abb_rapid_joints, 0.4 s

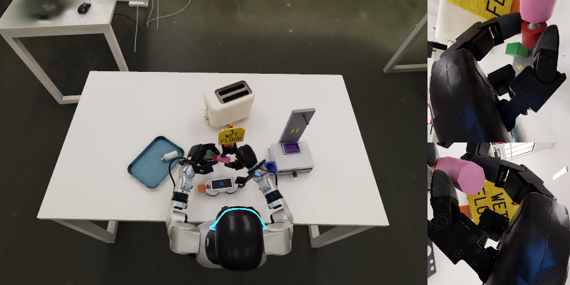R joints -21 -23 23 9 -24 -19 0, 331 9 120, 16 79 -59, 56 42 71, 27, tips 5 67 131, 3 103 127, -40 45 61. L joints -18 15 -9 9 22 -1 -15, 358 43 80, 6 -81 -58, -89 22 -39, 23, tips -2 -72 130, -3 -99 133, -41 -42 56. Camera -120 48 1046, 50 1 -87, 1 -100 0
T_ROB_R: MoveAbsJ [-21.2,-23.3,23.1,9.4,-24.0,-19.3,-0.5], vmax, fine, tool0;
T_ROB_R: g_MoveTo 27.0;
T_ROB_R: Set_thumb [4.8,67.5,130.8];
T_ROB_R: Set_index [3.0,103.1,126.9];
T_ROB_R: Set_middle [-40.2,44.5,60.9];
T_ROB_L: MoveAbsJ [-17.6,15.5,-9.4,8.7,21.8,-1.2,-14.9], vmax, fine, tool0;
T_ROB_L: g_MoveTo 23.0;
T_ROB_L: Set_thumb [-2.3,-71.6,130.0];
T_ROB_L: Set_index [-2.5,-99.4,132.5];
T_ROB_L: Set_middle [-40.8,-41.9,55.7];

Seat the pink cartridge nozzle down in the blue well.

T_ROB_R: MoveAbsJ [-20.2,-24.5,21.9,5.9,-22.4,-18.1,1.3], vmax, fine, tool0;
T_ROB_R: g_MoveTo 0.0;
T_ROB_L: MoveAbsJ [-18.7,16.6,-8.2,15.8,20.6,-6.7,-13.5], vmax, fine, tool0;
T_ROB_L: g_MoveTo 0.0;
T_ROB_L: Set_index [-2.6,-99.7,132.6];
